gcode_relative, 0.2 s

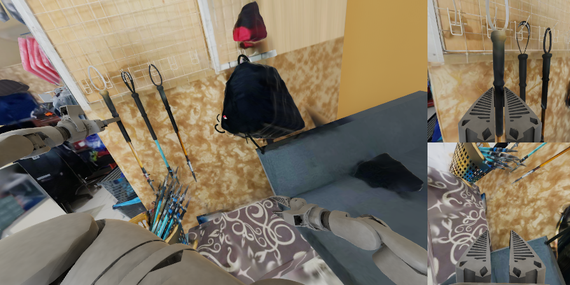R 506 170 543, 41 78 -48, 57 19 80, 59. L 312 893 1134, 91 42 -5, 42 -91 -5, 24. Base. Head 35 27. Camera 15 45 1152, 72 58 -38, 51 -82 -26

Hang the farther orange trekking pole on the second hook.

T1 G91 G1 X0.0 Y0.0 Z0.0 A0.0 B0.0 C0.0 S60.2
T2 G91 G1 X6.6 Y6.9 Z-3.0 A-0.4 B0.0 C0.1 S0.0
